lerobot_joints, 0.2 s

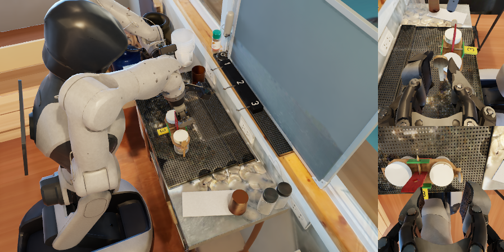R joints 90 -91 -56 -110 105 34 43, 346 -68 213, 22 -1 -97, -4 -100 0, 56. L joints -71 -41 83 -112 19 -44 39, 361 125 225, 7 -95 -31, -100 -7 -1, 19. Camera 106 -749 1082, 22 58 -78, 93 -36 0
{"right_j1.pos": 90.2, "right_j2.pos": -91.4, "right_j3.pos": -56.3, "right_j4.pos": -110.3, "right_j5.pos": 105.3, "right_j6.pos": 34.3, "right_j7.pos": 42.9, "right_grip.pos": 46, "left_j1.pos": -70.7, "left_j2.pos": -40.6, "left_j3.pos": 82.8, "left_j4.pos": -112.4, "left_j5.pos": 18.5, "left_j6.pos": -43.7, "left_j7.pos": 39.5, "left_grip.pos": 15}

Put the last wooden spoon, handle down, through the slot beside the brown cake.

{"right_j1.pos": 90.2, "right_j2.pos": -91.5, "right_j3.pos": -56.4, "right_j4.pos": -110.3, "right_j5.pos": 105.3, "right_j6.pos": 34.3, "right_j7.pos": 42.9, "right_grip.pos": 46, "left_j1.pos": -69.8, "left_j2.pos": -40.5, "left_j3.pos": 82.4, "left_j4.pos": -112.5, "left_j5.pos": 20.1, "left_j6.pos": -43.9, "left_j7.pos": 39.7, "left_grip.pos": 0}
